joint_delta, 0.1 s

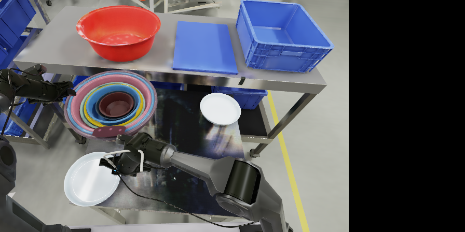R joints 61 123 -99 12 51 54, 211 162 64, 1 39 -92, -2 92 39, 23. L joints 22 106 -90 -30 53 18, 467 393 173, 56 -19 -81, -19 92 -34, 47. Camera -14 8 701, 60 -4 -80, -1 -100 4

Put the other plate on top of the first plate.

R500501499509500494501 L500500500500500500501
